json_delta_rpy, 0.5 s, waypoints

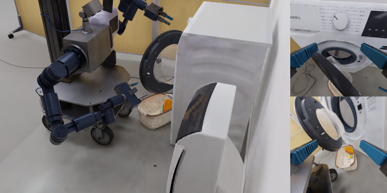R 382 -76 452, 34 93 -15, 77 -37 -53, 92. L 459 248 792, 90 9 -43, 11 -99 3, 92. Camera 917 -1474 1426, -28 78 -56, 94 34 0

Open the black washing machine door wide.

{"right": {"position": {"x": -0.1, "y": 0.1, "z": 0.1}, "grip": 0.99}, "left": {"position": {"x": 56.0, "y": -6.0, "z": -32.0}, "rotation": {"roll": -3.1, "pitch": 13.4, "yaw": 10.7}, "grip": 0.99}}
